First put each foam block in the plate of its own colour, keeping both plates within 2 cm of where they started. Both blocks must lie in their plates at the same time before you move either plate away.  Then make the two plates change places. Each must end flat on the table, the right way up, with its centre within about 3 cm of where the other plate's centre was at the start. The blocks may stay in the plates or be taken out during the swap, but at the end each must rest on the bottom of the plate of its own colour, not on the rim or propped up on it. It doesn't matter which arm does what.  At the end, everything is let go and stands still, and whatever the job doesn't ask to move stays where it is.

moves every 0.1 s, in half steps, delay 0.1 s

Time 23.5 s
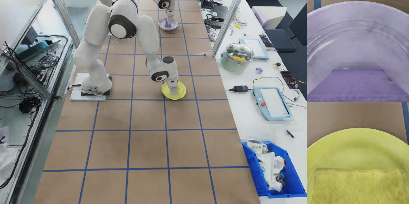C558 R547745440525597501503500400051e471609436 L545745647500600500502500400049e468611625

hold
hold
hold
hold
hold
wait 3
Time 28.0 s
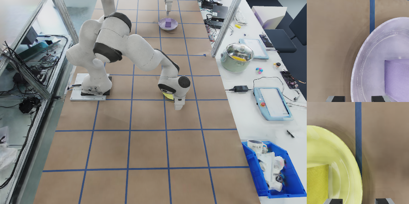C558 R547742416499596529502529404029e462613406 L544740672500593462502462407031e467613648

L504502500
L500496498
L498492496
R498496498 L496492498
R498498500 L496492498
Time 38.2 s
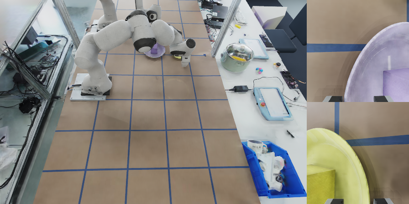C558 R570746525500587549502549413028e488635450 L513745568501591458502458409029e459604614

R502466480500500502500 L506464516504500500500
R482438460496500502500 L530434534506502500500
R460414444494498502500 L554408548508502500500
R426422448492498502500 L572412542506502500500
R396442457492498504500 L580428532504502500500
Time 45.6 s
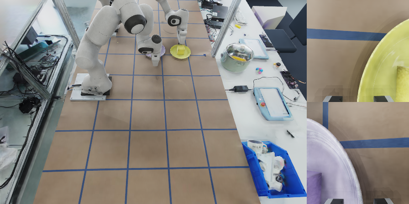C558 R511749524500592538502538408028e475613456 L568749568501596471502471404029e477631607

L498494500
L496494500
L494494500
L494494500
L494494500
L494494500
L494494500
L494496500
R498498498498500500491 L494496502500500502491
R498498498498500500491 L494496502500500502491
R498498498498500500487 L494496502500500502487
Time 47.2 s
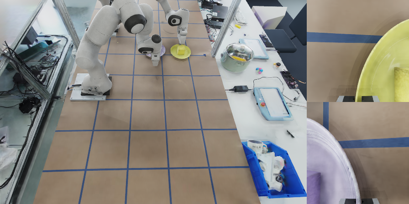C558 R511749525500593538502538407005e474612456 L568748567500596471502471404006e477631608

R500476498504500502495 L498488502486500500494
R500454498508500502495 L498472500470500500494
R500428490514500502495 L500456500458500500494
R498412478518500502495 L502444502450502498494
R498426444514500502495 L504442510452502498495
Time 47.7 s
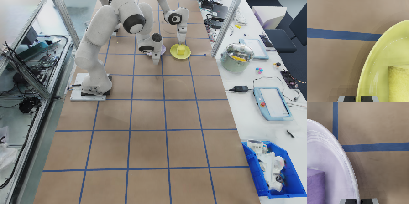C558 R513742526500591542501542409004e473610451 L568744566500589455503455411004e477629613

R499448414508498500496 L504446514454500498496
R499470406504496500496 L504456514462500498496
R499484404502494500496 L502466526474500498496
R501488408502494498496 L502472540484500496496
R503488408504492498496 L502474552492500496496
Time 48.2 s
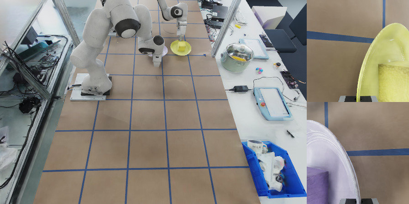C558 R515737507500590544499544410004e468606436 L567738571500578437502437422003e478625625

R500486434504492498496 L502478540
R502486434504494498496 L500480554
R506486430502494498496 L498484568
R510486420502494496496 L495488588
R508486438502492496496 L498490574
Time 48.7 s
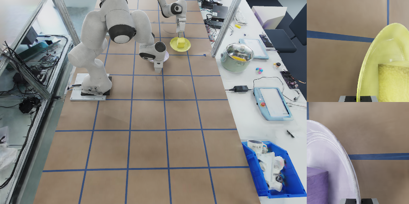C558 R517738493499590544498544410004e465605427 L566736582500577437502437423003e476623630

R510486434502494496496 L496490578
R512486430504494496496 L496490580
R516486422504492496496 L493492588
R514486438504492496496 L496490570
R520486434504494498496 L494490576
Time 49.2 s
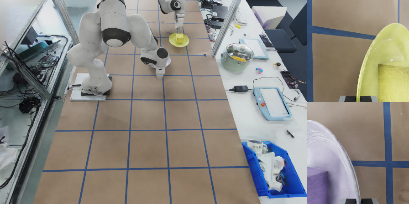C558 R520738480499590544499544410004e462604421 L564737596500577436502436423003e475621636

R526488434504494496496 L492492580
R534488424504494496496 L489492590
R530488440502494496496 L494492572
R534492434502494496496 L492492576
R538492430502494496496 L490492580
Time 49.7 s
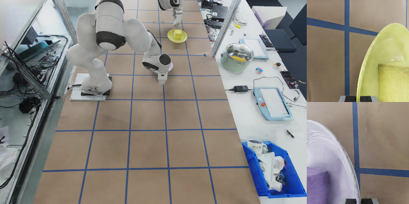C558 R524738467499590544498544410004e458604415 L561737611501577436503436423003e473619642

R542494422504492496496 L485494590
R536492438504494496496 L490494574
R538494434504494496496 L488494578
R542496434506494496496 L486496580
R546500426506494496496 L481496590
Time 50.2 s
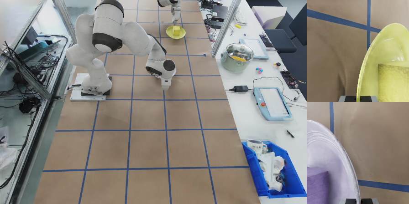C558 R529738455499590543499543410004e457605413 L559737623502576435503435424003e471618647

R540500444506494496496 L486496574
R542502440508494496496 L482496578
R544506438510494496496 L480498582
R550508430510494496496 L477498592
R544510446510494496496 L484498574
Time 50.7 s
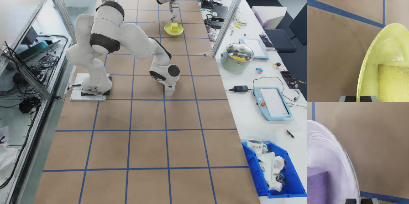C558 R535737441499591541499541409004e457606411 L554737637502576435503435424003e469617652

R548514444512494496496 L482498578
R550516440512494496496 L480498582
R556518430512494496496 L477498592
R548516446512494496496 L484498574
R548518446512496494496 L484498580
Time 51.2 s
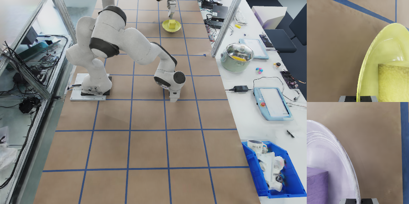C558 R542737427498591541499541409004e458609407 L549738652502576435503435424003e467617657

R546520446512496494496 L484498582
R548520444512494494496 L483500588
R542532450510494496496 L488510584510504500496
R538544462508494496496 L492522578516504500496
R530556480506494496496 L502534554528504500496
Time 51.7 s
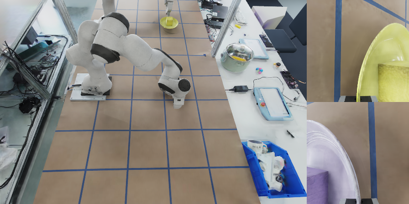C558 R547739417498591541499541409004e460614403 L544739664502577437504437423003e466617660

R524562496504494494496 L510544536536504498496
R522550506504494494496 L514540520532504498496
R522534510506494494496 L514530508522504500496
R520520510506496494524 L512520506514502502524
R520514506506496494524 L514514514512500502524
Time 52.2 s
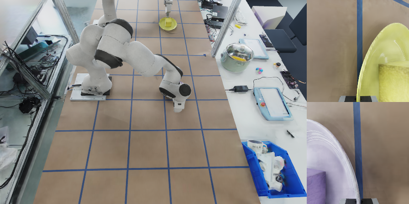C558 R547745416497591540499540409017e463618401 L544743666501584446501446416016e466617658

R518514504506496494520 L512512518510500502521
R518514504506496494500 L512512518510498502500
R514514506506496494500 L512510512508498500500
R512512506504498496500 L512510506
R508508506 L510510502
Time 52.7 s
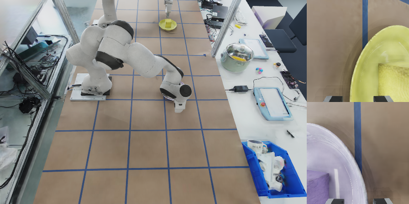C558 R549747416498591542501542409027e464620401 L545744669501587450502450413028e467617658

R506502506 L508508500
R502496504 L506508502
R500476494 L506490512
R498460484 L504472520
R496432468 L502442536
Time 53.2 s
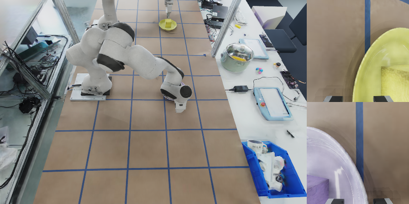C558 R551747416500591542502542409027e463620400 L546744670502587451502451413028e466617658

R488404456 L498414546
R482384448 L492392552
R478372446 L486376554
R476388458 L482388542494502502500
R476410470 L480406530494502502500
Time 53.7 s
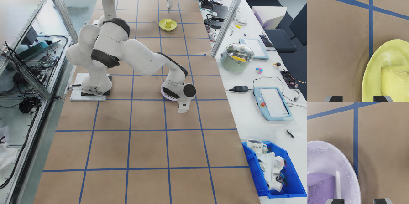C558 R553732408500591542502542409027e459615401 L548731679501588452502452412028e464614659

R476442488 L482438512494500502500
R478468500 L482464500
R480482506 L482478494
R480486506 L482482492
R480486506 L482482492
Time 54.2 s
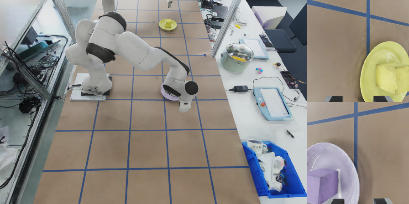C558 R552726406500591541503541409027e456611403 L547725682501588452502452412028e461611659

R480486506 L482482492
R480486504 L484482494
R482488500 L488484496
R484490500 L490486496
R488494500 L492492496
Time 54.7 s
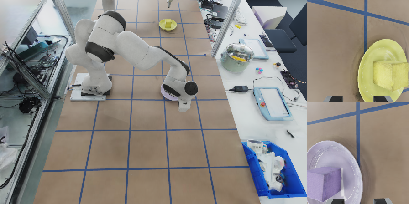C558 R550725406499591543501543410027e455610403 L546723682501587450503450413028e460610659

R494498502 L496496494
L498502496
L502504498
R504504500 L502504502
R504504498 L504504504
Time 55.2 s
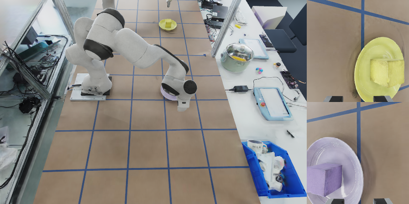C558 R549724406498591542501542409027e454608404 L545723681500586449503450414028e459609659

R506504498 L504504504
R506504498 L504504504
R506504498 L504504504
R506504498 L504504504
R506504498 L504504502
R504504498 L504504502
R504504500 L504504502
R504504500 L504504500
R504504500 L502504500
R504504500 L502504500
R504504500 L502504500
R502504500 L502504500
R502502500 L502504500
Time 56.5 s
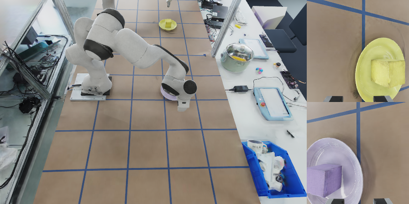C558 R549724406499591542501542409027e454609404 L545723681501587450502450413028e459609659

L502504500
hold
hold
hold
hold
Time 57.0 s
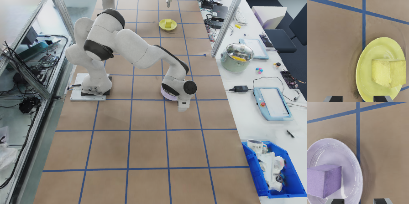C558 R550725406499591542501542409027e455609404 L545723681501587450502450413028e459609659

done
